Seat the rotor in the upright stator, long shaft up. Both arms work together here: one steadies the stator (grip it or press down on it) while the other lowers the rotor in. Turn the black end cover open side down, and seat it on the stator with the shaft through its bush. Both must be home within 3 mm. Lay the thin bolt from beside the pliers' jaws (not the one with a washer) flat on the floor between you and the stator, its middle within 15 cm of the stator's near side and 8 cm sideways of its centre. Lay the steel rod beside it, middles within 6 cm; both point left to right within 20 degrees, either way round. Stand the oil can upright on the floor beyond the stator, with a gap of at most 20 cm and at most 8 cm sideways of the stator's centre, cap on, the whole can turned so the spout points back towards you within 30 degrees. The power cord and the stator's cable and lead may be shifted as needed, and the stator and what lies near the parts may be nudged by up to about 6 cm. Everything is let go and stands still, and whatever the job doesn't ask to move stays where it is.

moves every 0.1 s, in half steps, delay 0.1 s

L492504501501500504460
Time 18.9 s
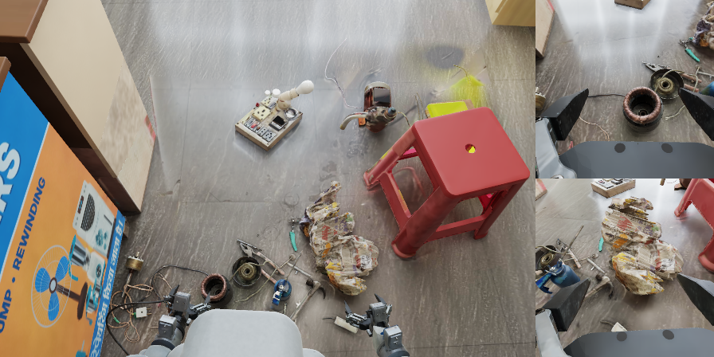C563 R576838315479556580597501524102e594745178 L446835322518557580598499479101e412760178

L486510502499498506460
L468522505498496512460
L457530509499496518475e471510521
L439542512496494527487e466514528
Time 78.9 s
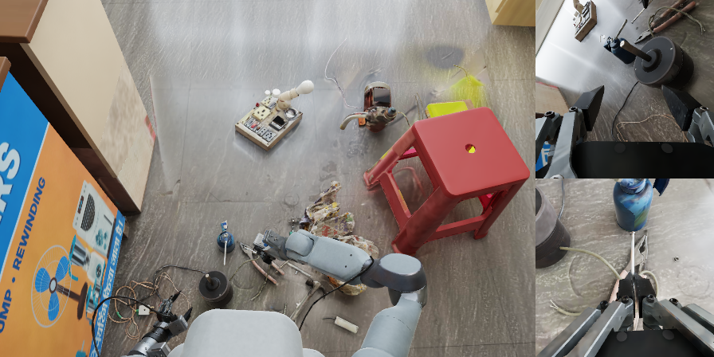C563 R495873353452586518535499594004e589752301 L438847314535553577548561436069e398754182

R509492367500480502497e559498450
R482504363499480504497e535516454
R464516360497480505497
R448520364498480502497
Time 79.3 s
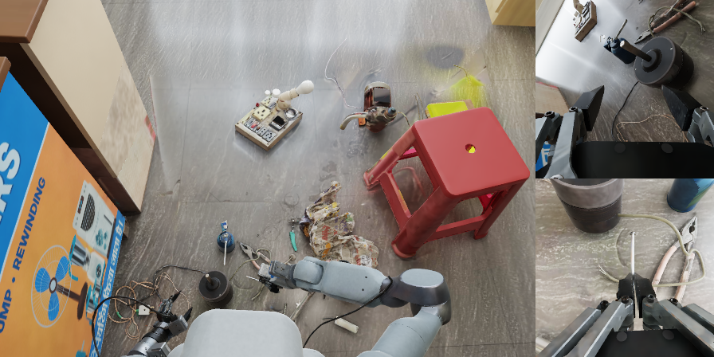C563 R494875327449585512521499598004e597752294 L438847314535553577548561436069e398754182

R448524366498480502497
R434530387498482502497
R425536411498488500497
R412540445500494500497e436564494
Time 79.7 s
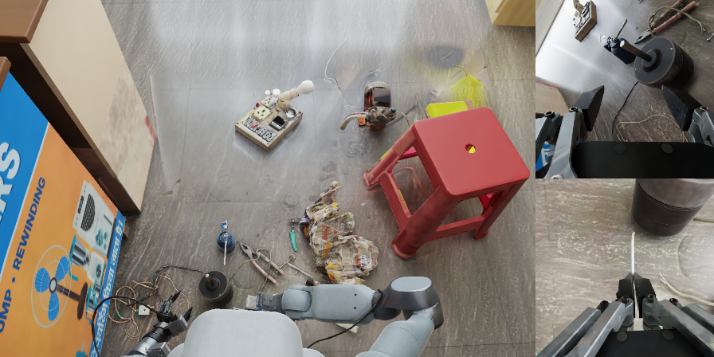C563 R481881305448585505509500600004e591760292 L438847314535553577548561436069e398754182

R410548468e426566491
R415546485
R426544491
R457538497
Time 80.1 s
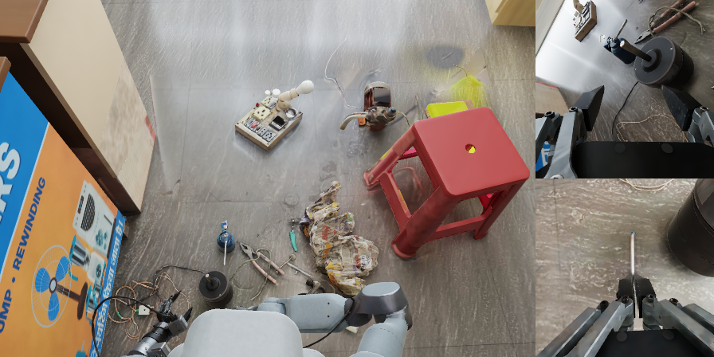C563 R464890299448585504508500600004e578771291 L438847314535553577548561436069e398754182

R478530499
R495520505
R496510503
R498504502500500502514
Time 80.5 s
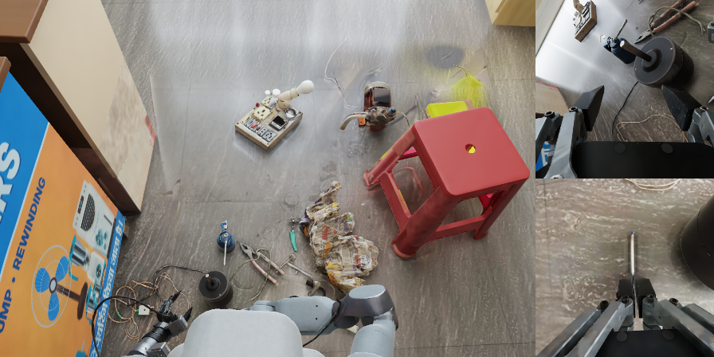C563 R461894299448585505509500600004e572774291 L438847314535553577548561436069e398754182

R498502500500500502511
R500500500500500500508
hold
hold
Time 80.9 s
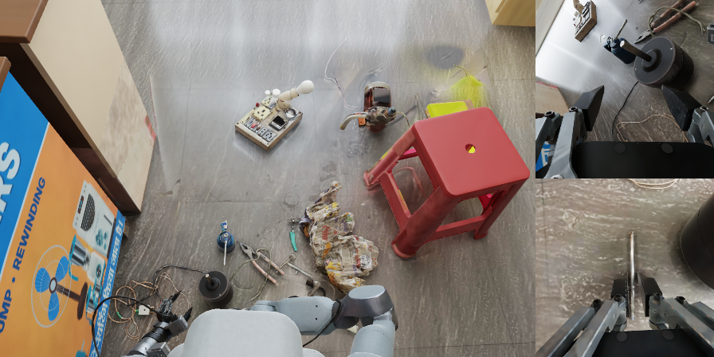C563 R461895299448585505508500600014e573774291 L438847314535553577548561436069e398754182

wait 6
R500488500
R502476500
R518456511
R531442519500504502500
R558448544500512502526
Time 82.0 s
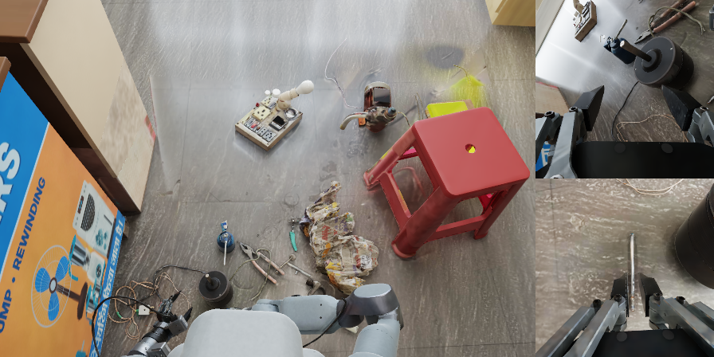C563 R465887300448585505509500600014e579770291 L438847314535553577548561436069e398754182

R578458559500516502526
R602472579502518500518
R609480586500520500505
R616486591500522500500
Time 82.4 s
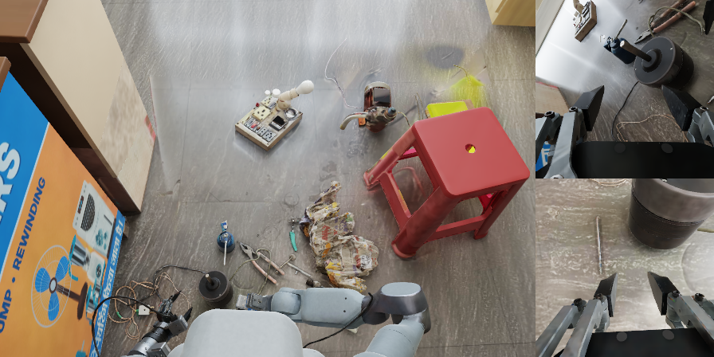C563 R484881314449585511522500598039e593762289 L438847314535553577548561436069e398754182

R618486595502522500500
R620488594502524500500
R620488594502524500500
R618494593500522498500
